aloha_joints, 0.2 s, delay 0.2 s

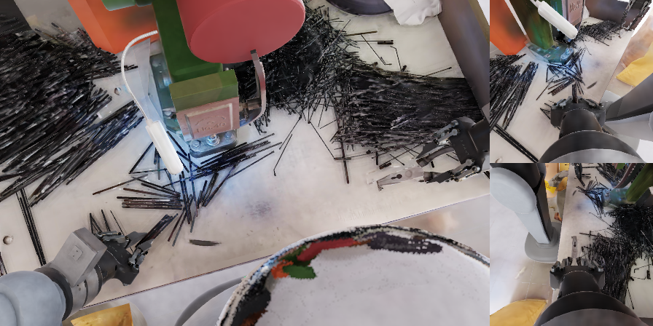R joints -136 11 79 115 14 -1 -61, 235 -326 49, -4 42 -91, 100 7 -1, 43. L joints 94 -70 -44 -137 34 41 79, 246 167 32, 30 -44 -85, -82 -57 1, 14. Camera 89 37 943, 26 -7 -96, -26 -97 0
[1.641, -1.221, -0.772, -2.383, 0.590, 0.721, 1.381, 0.14, -2.381, 0.190, 1.375, 2.010, 0.246, -0.017, -1.063, 0.42]

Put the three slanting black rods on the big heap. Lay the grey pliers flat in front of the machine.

[1.589, -1.263, -0.823, -2.426, 0.667, 0.724, 1.528, 0.07, -2.371, 0.205, 1.397, 2.022, 0.247, -0.021, -1.089, 0.34]
